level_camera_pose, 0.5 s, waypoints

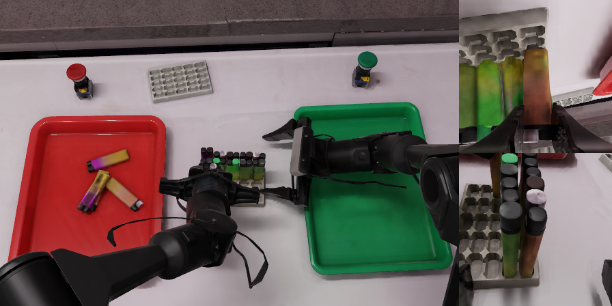R 69 844 381, -84 52 14, 9 -12 99, 100. L -36 794 341, -5 69 73, -99 -14 7, 22. Camera 871, 0 90 43, 100 0 0
R517711345416552514509488599100 L491698335495569573401486507022

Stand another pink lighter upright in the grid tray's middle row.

R518712345417554513508488599100 L492700335496569572401485508011
